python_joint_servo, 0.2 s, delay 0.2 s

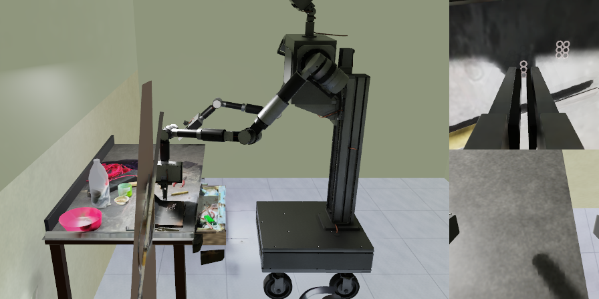R joints 111 -78 -88 -78 15 51 -6, 716 -412 73, 74 0 -67, 0 -100 0, 82. L joints -128 -95 117 -49 -12 83 -114, 718 292 19, 4 -2 -100, 100 1 4, 3. Torso joints 530. Base. Camera 441 2038 881, 1 -94 -34, -100 -1 0
right.servo_j([1.929, -1.359, -1.533, -1.360, 0.261, 0.898, -0.100])
right.gripper.move(0.082)
left.servo_j([-2.237, -1.661, 2.034, -0.855, -0.214, 1.454, -1.991])
left.gripper.move(0.003)
torso.move(0.530)
base.move(0.000, 0.000, 0.000)

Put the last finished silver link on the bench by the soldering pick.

left.servo_j([-2.237, -1.661, 2.035, -0.843, -0.214, 1.443, -1.990])
left.gripper.move(0.018)
